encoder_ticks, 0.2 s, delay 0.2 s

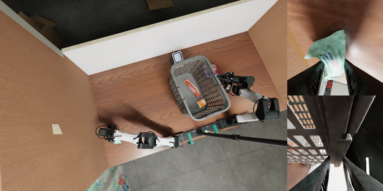R joints -10 93 39 73 -77 -70, 358 -153 274, 39 92 6, -1 -6 100, 27. L joints 66 139 114 -61 -15 60, 164 711 25, -20 17 -96, 8 -98 -19, 45. Camera 183 463 1190, 21 -7 -97, -29 -96 0
1939,3106,2496,2883,1171,1255,27,2803,3628,3349,1351,1876,2733,45

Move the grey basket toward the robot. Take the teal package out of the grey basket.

1940,3111,2495,2892,1167,1254,58,2803,3628,3349,1351,1876,2733,77
